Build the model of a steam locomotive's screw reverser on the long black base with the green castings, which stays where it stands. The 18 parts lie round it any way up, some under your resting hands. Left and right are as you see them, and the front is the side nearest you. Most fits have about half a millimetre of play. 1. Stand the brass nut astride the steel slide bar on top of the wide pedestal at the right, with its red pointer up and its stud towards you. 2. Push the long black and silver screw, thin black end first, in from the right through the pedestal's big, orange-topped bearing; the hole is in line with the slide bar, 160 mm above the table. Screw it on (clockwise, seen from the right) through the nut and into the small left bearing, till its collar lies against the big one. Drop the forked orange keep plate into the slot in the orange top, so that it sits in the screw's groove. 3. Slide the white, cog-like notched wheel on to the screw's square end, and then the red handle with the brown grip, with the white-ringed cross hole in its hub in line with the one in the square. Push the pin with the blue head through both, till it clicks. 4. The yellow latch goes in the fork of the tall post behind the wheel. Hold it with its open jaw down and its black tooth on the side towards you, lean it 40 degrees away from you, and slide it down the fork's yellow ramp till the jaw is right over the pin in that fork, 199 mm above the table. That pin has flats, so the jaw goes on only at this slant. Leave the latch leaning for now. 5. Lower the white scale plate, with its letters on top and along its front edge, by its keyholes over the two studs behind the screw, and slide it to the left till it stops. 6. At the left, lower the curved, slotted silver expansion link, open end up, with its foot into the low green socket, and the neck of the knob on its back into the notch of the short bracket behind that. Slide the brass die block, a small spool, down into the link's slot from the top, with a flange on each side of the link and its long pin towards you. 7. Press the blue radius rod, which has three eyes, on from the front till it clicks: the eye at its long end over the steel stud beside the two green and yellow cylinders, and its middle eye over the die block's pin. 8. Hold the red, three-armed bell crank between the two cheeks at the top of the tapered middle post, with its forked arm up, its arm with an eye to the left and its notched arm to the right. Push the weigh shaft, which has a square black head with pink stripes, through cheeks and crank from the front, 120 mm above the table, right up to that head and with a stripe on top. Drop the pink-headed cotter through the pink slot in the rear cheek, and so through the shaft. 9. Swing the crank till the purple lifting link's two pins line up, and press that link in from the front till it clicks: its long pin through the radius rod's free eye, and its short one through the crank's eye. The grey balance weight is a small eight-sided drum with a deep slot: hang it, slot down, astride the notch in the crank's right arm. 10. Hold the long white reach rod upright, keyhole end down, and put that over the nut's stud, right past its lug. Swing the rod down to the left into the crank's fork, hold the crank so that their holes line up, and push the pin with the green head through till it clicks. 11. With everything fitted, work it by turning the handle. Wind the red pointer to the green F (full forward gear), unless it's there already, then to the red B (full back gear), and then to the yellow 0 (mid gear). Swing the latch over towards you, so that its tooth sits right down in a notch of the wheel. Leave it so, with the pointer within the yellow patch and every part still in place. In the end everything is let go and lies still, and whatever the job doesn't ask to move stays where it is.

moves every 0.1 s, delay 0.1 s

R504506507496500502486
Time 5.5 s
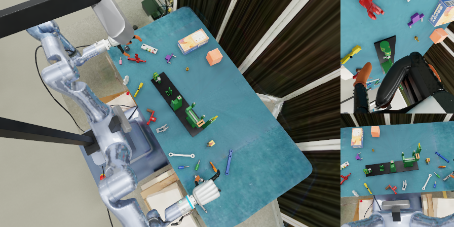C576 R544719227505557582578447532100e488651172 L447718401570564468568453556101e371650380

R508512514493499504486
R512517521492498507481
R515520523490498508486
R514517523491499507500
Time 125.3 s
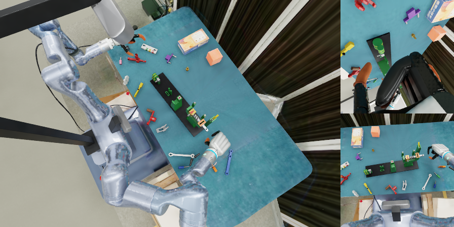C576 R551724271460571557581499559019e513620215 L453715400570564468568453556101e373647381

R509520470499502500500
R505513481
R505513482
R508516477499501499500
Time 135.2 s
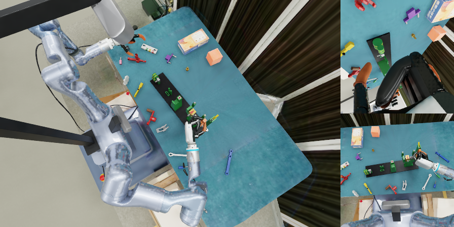C576 R541707292570550551441500581013e516653208 L453715400570564468568453556101e373647381

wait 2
R499502500498499499492
R498504501
R498504502
R498504501
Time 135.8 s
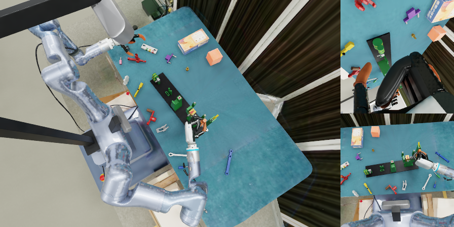C576 R541708292570550551441502580013e516653208 L453715400570564468568453556101e373647381

R500503500
R500503500
R499504500
R499504500
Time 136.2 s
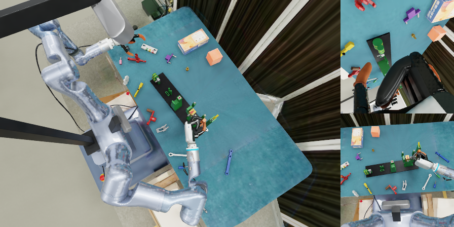C576 R541709292570550551440502580013e516654208 L453715400570564468568453556101e373647381

R499505499
R499506499
R500500500
R500500500500500500492
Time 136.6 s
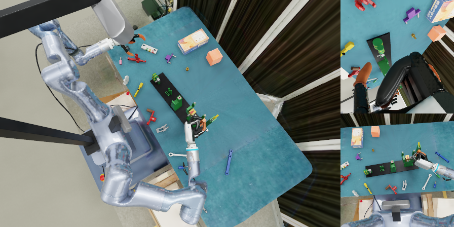C576 R540709292570549551440502580013e516655208 L453715400570564468568453556101e373647381

hold
hold
hold
hold
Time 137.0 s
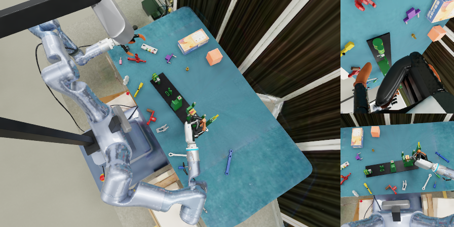C576 R540709292570549551440501580013e516655208 L453715400570564468568453556101e373647381

R499501499
R498502499498500500492
R499503499
R500504499
R500505500
R500506500
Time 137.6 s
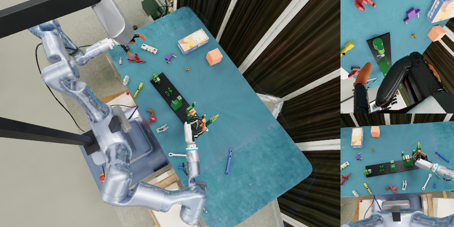C576 R540709292570549551440502580013e516655208 L453715400570564468568453556101e373647381

R500500500500500500492
hold
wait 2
R500499500
R500497499498500501492
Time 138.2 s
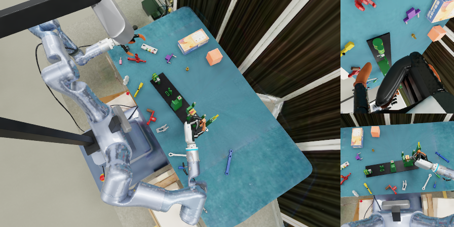C576 R540709292570549551440502580013e516655208 L453715400570564468568453556101e373647381

R500498499
R501498500
hold
hold
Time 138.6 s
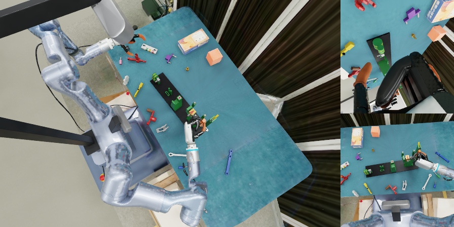C576 R540709292570551550440503580013e516653208 L453715400570564468568453556101e373647381

hold
R500500501
R501501500499501500492
hold
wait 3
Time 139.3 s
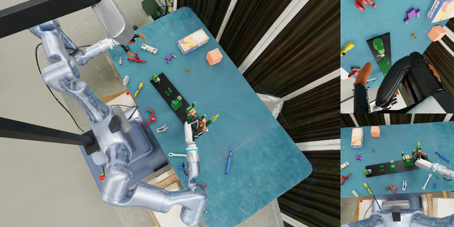C576 R540709292570551549441504581013e516653208 L453715400570564468568453556101e373647381

R500501500
R500503500
R500505500
R500506500
R500500500
R500500500500500500492
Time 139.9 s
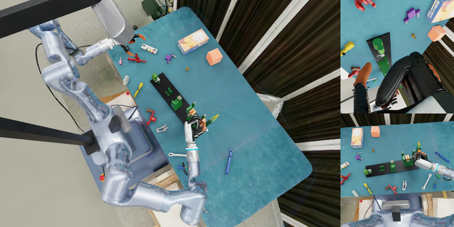C576 R540709292570550550441503581013e516654208 L453715400570564468568453556101e373647381

hold
hold
hold
hold
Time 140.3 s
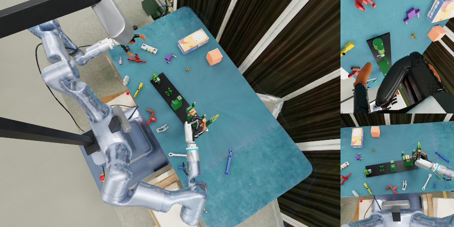C576 R540709292571550550441503581013e516653208 L453715400570564468568453556101e373647381

R499499499
R499497498
R498498500
R498499501
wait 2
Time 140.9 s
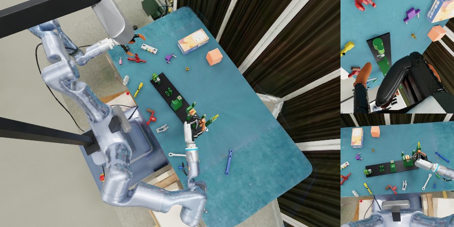C576 R540709292570551550441503580013e516653208 L453715400570564468568453556101e373647381

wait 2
R501501501
R501503501
R500504500
R500505500
R500507500
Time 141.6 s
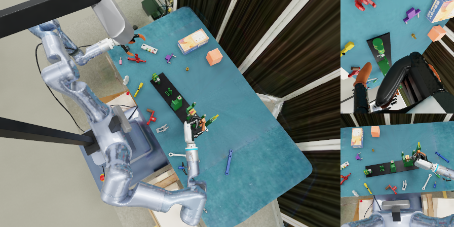C576 R540709292571550550441503580013e516654208 L453715400570564468568453556101e373647381

R500500500
R500500500500500500492
hold
hold
